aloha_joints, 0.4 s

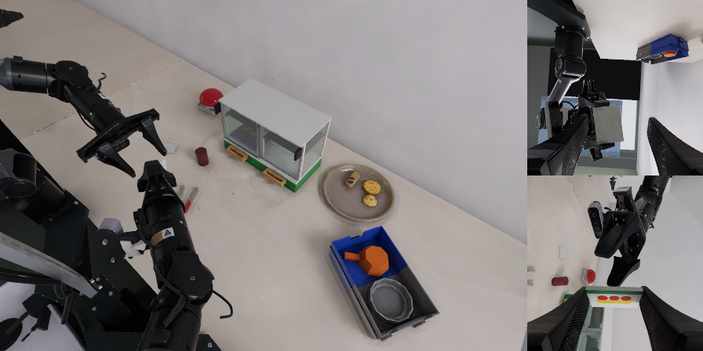R joints 30 48 -21 -63 -30 -26, 159 -58 298, 43 89 -12, 18 4 98, 53. L joints -27 77 -46 -80 59 -75, 182 8 285, 0 -93 -37, 100 1 -2, 65. Camera 44 -403 698, 48 40 -78, 65 -76 0
[-0.464, 1.348, -0.799, -1.400, 1.036, -1.303, 0.65, 0.521, 0.844, -0.358, -1.103, -0.517, -0.445, 0.54]

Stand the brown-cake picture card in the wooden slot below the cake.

[-0.393, 1.407, -0.818, -1.301, 0.997, -0.967, 0.66, 0.486, 0.954, -0.393, -0.755, -0.637, -0.467, 0.48]
